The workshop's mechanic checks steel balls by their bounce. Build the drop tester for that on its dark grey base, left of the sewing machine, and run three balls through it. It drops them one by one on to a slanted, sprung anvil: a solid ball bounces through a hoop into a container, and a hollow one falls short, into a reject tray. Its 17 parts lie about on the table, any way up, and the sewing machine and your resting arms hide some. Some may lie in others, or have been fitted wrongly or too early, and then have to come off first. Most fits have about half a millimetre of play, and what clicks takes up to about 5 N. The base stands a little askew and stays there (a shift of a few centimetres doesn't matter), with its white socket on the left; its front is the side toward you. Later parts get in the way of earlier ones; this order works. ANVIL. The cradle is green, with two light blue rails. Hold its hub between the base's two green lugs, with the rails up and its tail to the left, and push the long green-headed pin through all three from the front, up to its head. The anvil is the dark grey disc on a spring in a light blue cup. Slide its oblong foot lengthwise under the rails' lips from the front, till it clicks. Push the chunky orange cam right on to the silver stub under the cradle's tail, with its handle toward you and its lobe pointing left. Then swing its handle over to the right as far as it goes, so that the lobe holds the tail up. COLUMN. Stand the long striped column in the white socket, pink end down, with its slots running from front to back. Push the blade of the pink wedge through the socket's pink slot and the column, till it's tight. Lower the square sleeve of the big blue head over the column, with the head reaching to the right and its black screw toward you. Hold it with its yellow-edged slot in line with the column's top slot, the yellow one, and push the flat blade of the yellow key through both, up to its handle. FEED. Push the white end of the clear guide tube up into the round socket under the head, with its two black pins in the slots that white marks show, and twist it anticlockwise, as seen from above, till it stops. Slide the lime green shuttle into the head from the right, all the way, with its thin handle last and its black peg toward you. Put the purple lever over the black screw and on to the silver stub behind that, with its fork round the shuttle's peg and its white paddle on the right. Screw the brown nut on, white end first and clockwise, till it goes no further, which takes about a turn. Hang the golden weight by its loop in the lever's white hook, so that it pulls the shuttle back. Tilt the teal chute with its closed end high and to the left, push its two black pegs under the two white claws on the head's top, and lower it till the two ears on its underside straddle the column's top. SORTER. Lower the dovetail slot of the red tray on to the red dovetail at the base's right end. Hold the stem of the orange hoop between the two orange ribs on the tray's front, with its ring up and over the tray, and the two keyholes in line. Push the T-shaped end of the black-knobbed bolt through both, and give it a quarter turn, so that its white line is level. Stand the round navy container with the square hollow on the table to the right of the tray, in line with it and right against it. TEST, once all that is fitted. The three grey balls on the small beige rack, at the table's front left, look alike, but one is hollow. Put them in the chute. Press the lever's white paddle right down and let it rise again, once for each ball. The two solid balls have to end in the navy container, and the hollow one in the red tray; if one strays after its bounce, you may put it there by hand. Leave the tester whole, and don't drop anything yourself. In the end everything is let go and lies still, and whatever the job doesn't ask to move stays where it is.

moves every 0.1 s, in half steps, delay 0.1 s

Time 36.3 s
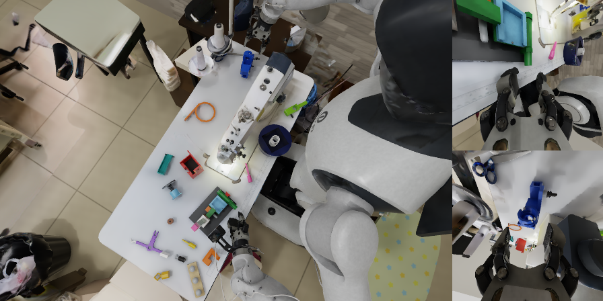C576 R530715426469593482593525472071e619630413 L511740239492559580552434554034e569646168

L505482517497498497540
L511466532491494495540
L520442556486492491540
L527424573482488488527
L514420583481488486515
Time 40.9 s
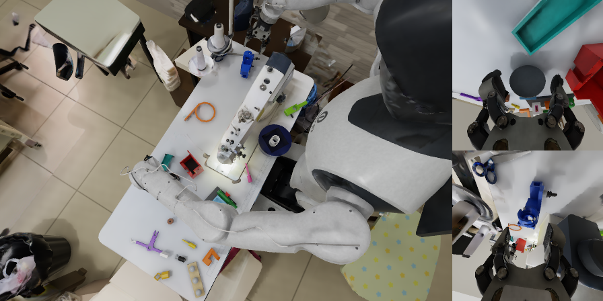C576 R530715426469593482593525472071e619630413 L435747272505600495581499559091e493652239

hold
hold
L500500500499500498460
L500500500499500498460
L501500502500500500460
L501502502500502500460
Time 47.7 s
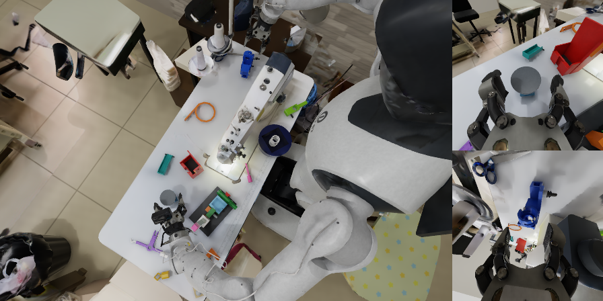C576 R530715426469593482593525472072e619630413 L437732258464526589593500538092e512655191

L475476491465550503500
L478482498462552509500
L480484499460550512500
L485488500457548515500
L488490503457548517500
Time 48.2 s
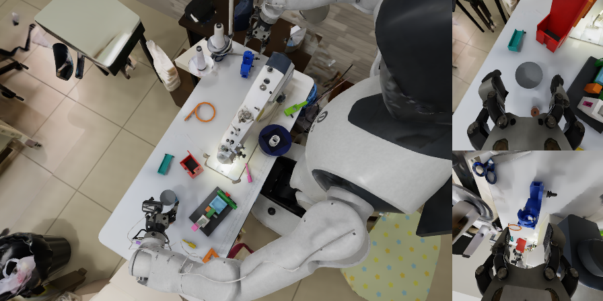C576 R530715426469593482593525472072e619630413 L436729256504555583599506491092e500650204

L491494504457548522500
L491496504458548525500
L495496504460548529500
L498498505460546533500
L500498504464546538500
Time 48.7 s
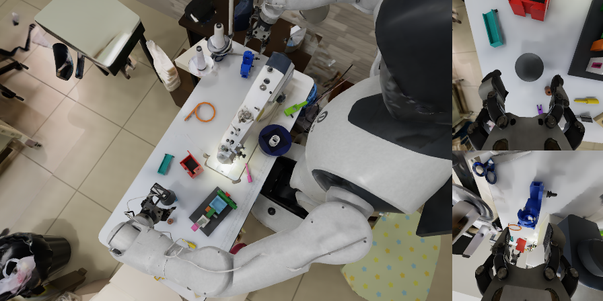C576 R530715426469593482593525472072e619630413 L434730255519585549584512446092e493641211

L501498504466544539500
L501498504471540535500e501464482
L504500505473536530500e500468489
L502500499480524521500
L503498501488516513500
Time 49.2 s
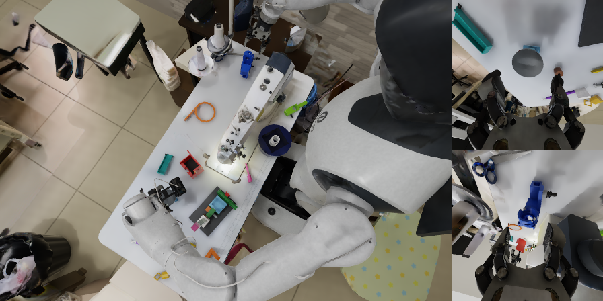C576 R530715426469593482593525472072e619630413 L434731255500599516553514417092e494632206

L499498496492506507500
hold
L497498497
hold
hold
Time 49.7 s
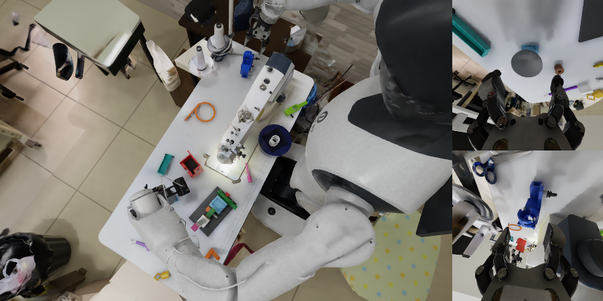C576 R530715426469593482593525472072e619630413 L434731255495599511547512413092e494631205

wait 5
L502516506
L506534510501500502500
L510542513
L508540510
L504534509
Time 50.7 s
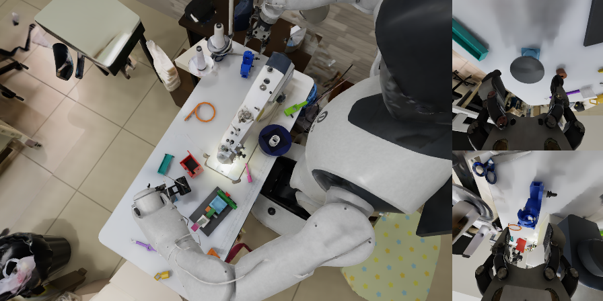C576 R530715426469593482593525472072e619630413 L434736256494599511547512413092e493633207

L503530507
L501516504e494500513
L501506502e497494508
hold
hold
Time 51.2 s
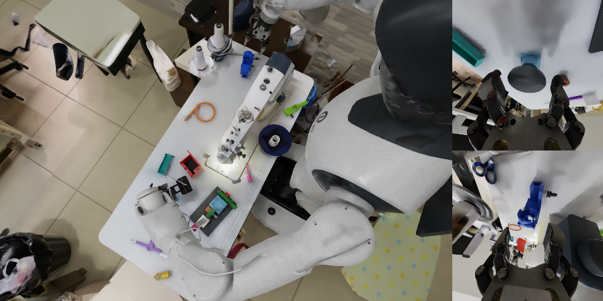C576 R530715426469593482593525472072e619630413 L435740257495599511547512413092e493635210

hold
hold
hold
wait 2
L500500500500500500460
L500500500500500500460
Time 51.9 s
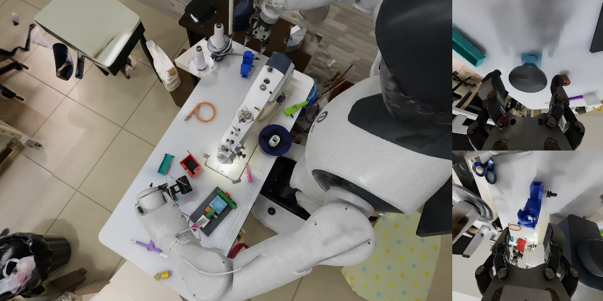C576 R530715426469593482593525472072e619630413 L435740257494599511547512413092e492635210

L500500500500500500460
L500500500500500500460
L500500500500500500460
L500500500500500500460
hold
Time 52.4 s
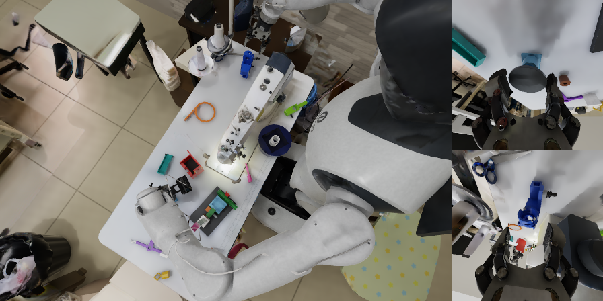C576 R530715426469593482593525472072e619630413 L435740257494599511547512413072e493634209

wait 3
L500478500
L500454500
L514438507505496502490
L530436516510494503490
L569444528517492504490
L597452537524488506490
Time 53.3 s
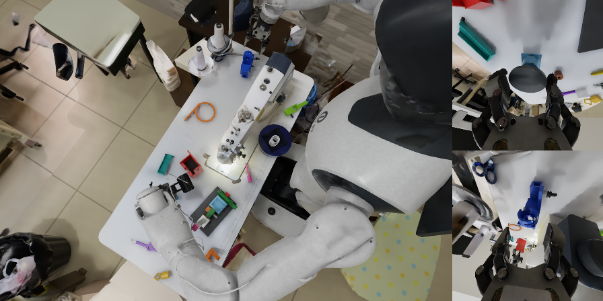C576 R530715426469593482593525472072e619630413 L439729259492599515550517415072e496630202

L628464528512482497490e545482430
L635468519500474494490e535482454
L630474502491476493490
L619482480488480492490
L610496452491486493490
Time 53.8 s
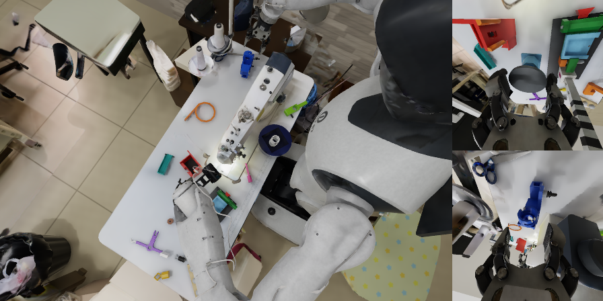C576 R530715426469593482593525472072e619630413 L466722263491598517566519427072e504627188

L607508429494490496490
L606520410495494498490
L601526408497496497490
L587534422497496497490
L572538439496496500490
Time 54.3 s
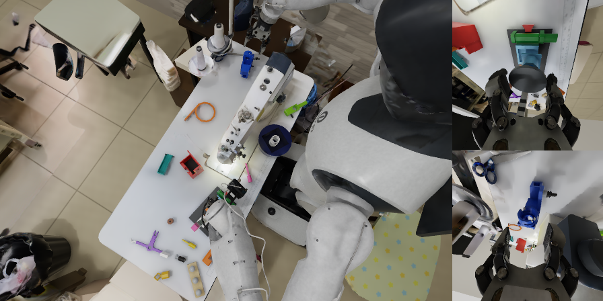C576 R530715426469593482593525472072e619630413 L491724246491599511572514432072e519622175

L551536467494496502490
L533534485494496502490
L514520499
L508508499
hold
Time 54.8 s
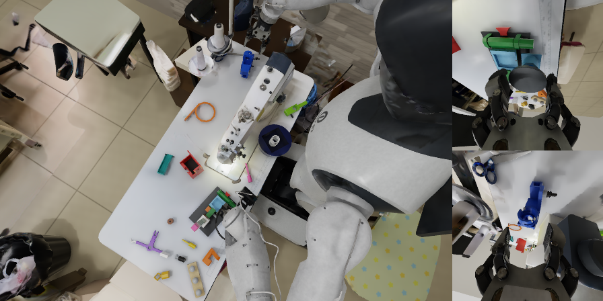C576 R530715426469593482593525472072e619630413 L502732238489599507574513434072e523621173

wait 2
L497500503
L492498507
L488498509
L487496510
L488498509
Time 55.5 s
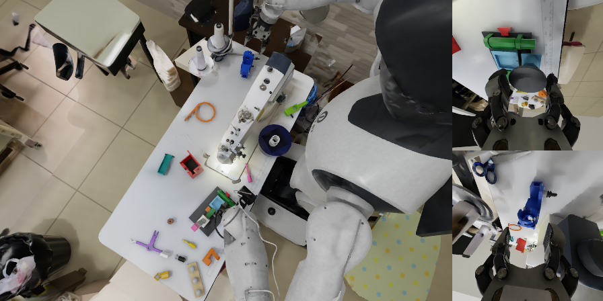C576 R530715426469593482593525472072e619630413 L501732239489599507574512434072e522622174

L488498509498500501490
L490498508
L490496508
L490498508
L490498508
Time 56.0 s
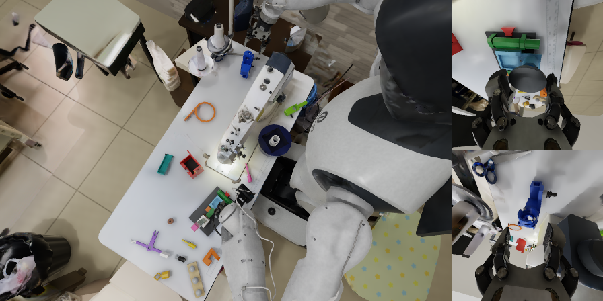C576 R530715426469593482593525472072e619630413 L499732241489599505574512434072e519623175

L490498508
L490496508
L490496506
L491496506
L494498502
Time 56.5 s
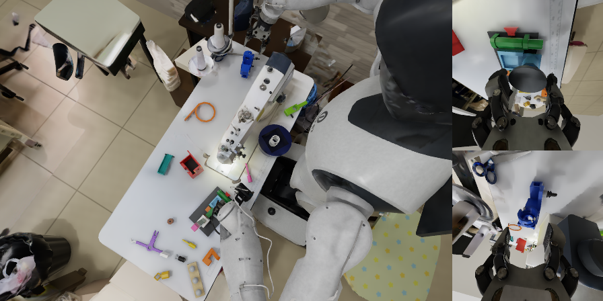C576 R530715426469593482593525472072e619630413 L498732242489599505574512434072e518623176

L496498501
hold
hold
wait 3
L495500504
L490500508
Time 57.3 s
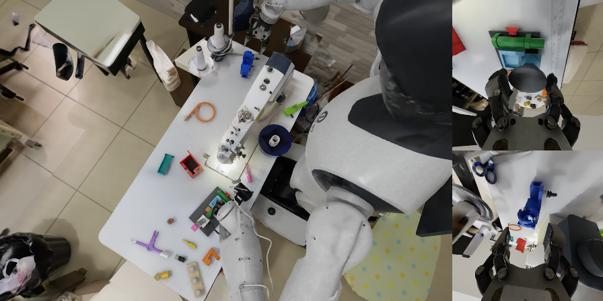C576 R530715426469593482593525472072e619630413 L497732242489599506574512434072e518623176

L489500511
L489500511
L492500507
L490500508
L491500510
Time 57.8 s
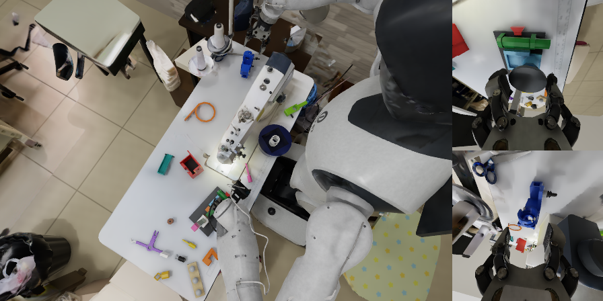C576 R530715426469593482593525472072e619630413 L495732244489599506574512434072e516624177

L487498512
L489498511
L490500508
L490500508
L488498509
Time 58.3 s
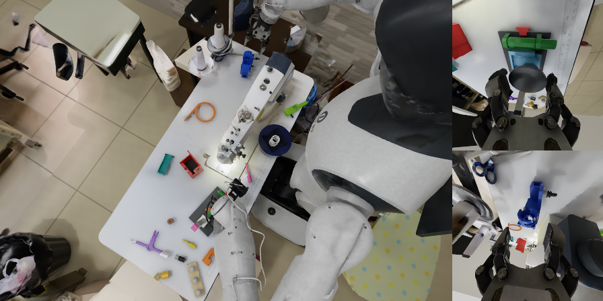C576 R530715426469593482593525472072e619630413 L493732246489599506574512434072e514625179

L487498512
L488498509
L489498511
L487498512
L486498512
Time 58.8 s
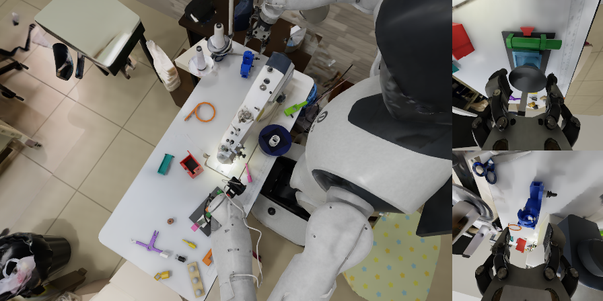C576 R530715426469593482593525472072e619630413 L491732248490599505574511434072e513626180

L487498510
L488498509
L488496509
L491498506
L495498504
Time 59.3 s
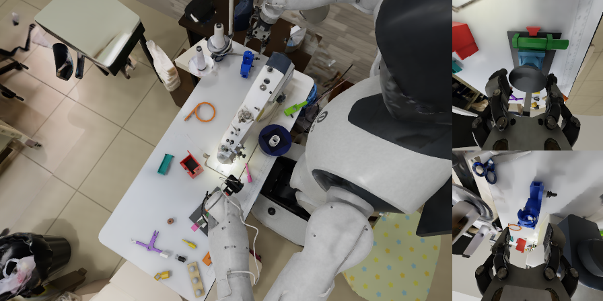C576 R530715426469593482593525472072e619630413 L489732250490599505574511434072e511627182

L498498501
L502500499
hold
hold
hold
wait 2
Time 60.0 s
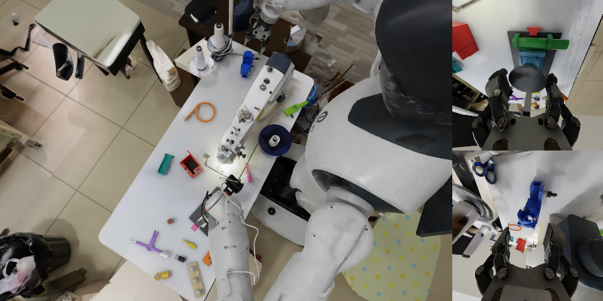C576 R530715426469593482593525472072e619630413 L489732250489599506574512434072e511627182

hold
L500500500500502500519
L500500500499502498519
L502500499499500498517
hold
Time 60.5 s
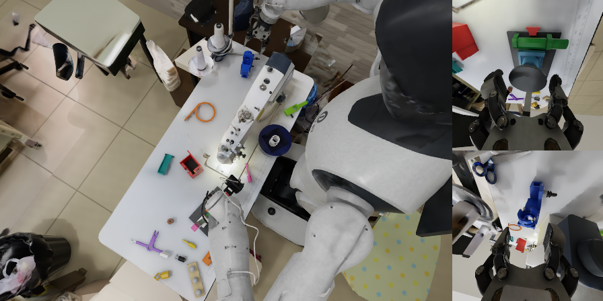C576 R530715426469593482593525472072e619630413 L489732249489599505574512434087e511626181

hold
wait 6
L502472499
L505446496
L503440497
L504450499
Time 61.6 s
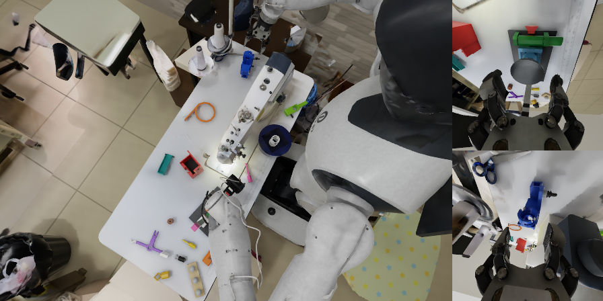C576 R530715426469593482593525472072e619630413 L490727249490599505574510434090e513625180

L502472499
L498490501
hold
hold
L503500481508490503460
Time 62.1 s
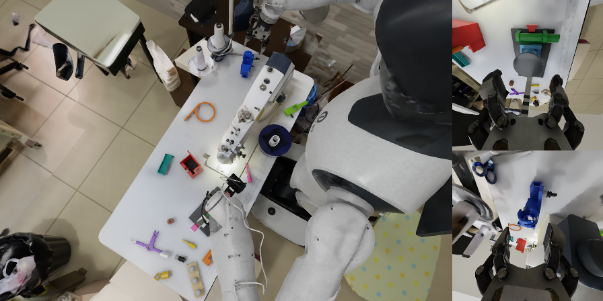C576 R530715426469593482593525472072e619630413 L490721249490599505574511434090e518622177

L507502463516480507460
L519510430526464507460
L526514414535454507475
L528516413537450507487
L526514429538450509500
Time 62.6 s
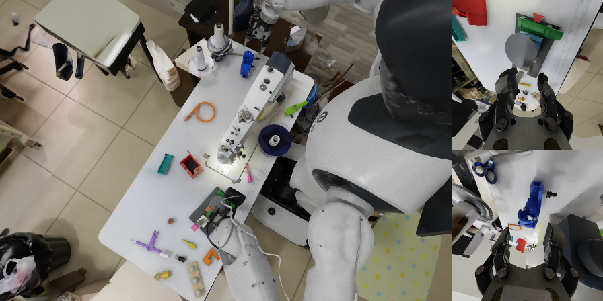C576 R530715426469593482593525472072e619630413 L492721237478594524587531460037e536615168

L520514447540450510500
L514516455542450509500e540474499
L511518463542452509500e515490500
L513520467540452510500
L512518471540450510500
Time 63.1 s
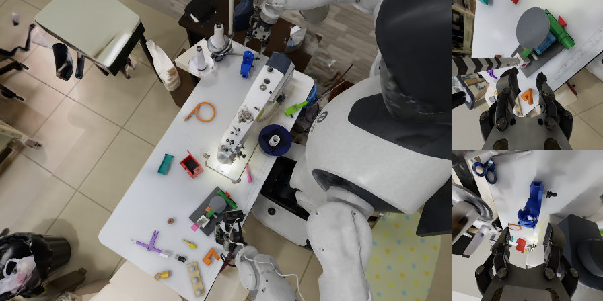C576 R530715426469593482593525472072e619630413 L493723228452576544588546516035e550610165

L509516479542452509500
L508516482542452509500
L507518480540452510500
L508518482540452510500e522572496
L505516481541450511500e565580500
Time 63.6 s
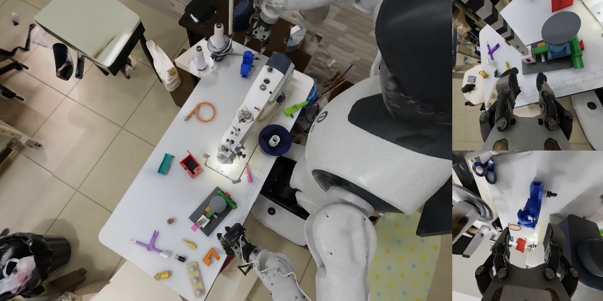C576 R530715426469593482593525472072e619630413 L494726223426553541564536568035e553621164

L505514481541450511500
L503514480543446511500
L502514478540446510500
L502514478540446510500
L504514477541448511500
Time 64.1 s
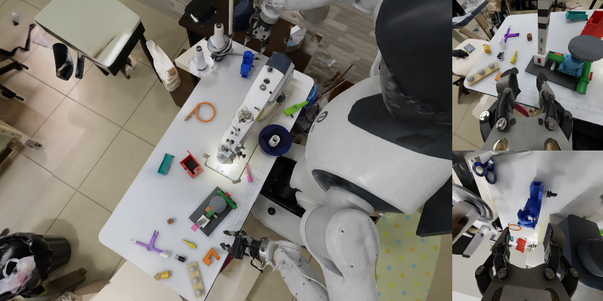C576 R530715426469593482593525472072e619630413 L495730217408534518522509597035e575641169

L506516476543448511500
L505518474541446511500e584568576
L503516475541446511500e574566582
L504516473541446511500
L504514473541446511500
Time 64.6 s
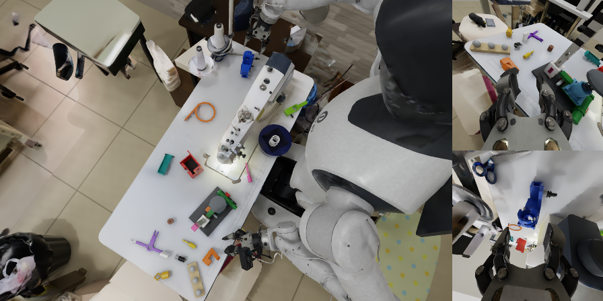C576 R530715426469593482593525472072e619630413 L496733211404524483477471593035e595658186

L505516474541446511500
L503514475539448512500
L502512478534454510500
L503510481530460510500
L501506487522472506500e513522553
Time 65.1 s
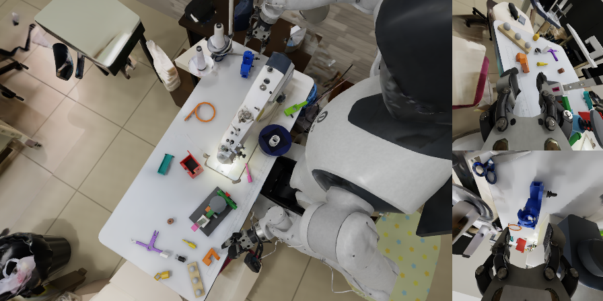C576 R530715426469593482593525472072e619630413 L497737204417527452446441560035e603669203

L501504491515480505500e509514539
L501500493506490504500
L500500500
hold
hold
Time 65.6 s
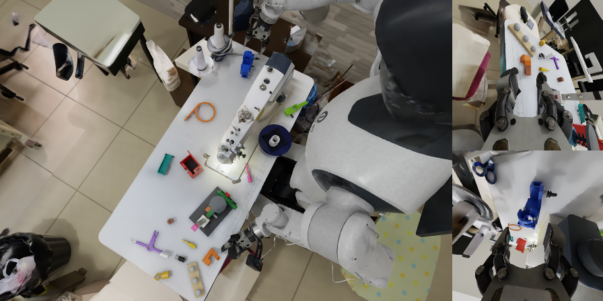C576 R530715426469593482593525472072e619630413 L497738203422529445442434548035e604672210

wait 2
L486508493
L470516484501502497500
L461518479
L463514478
L469512482
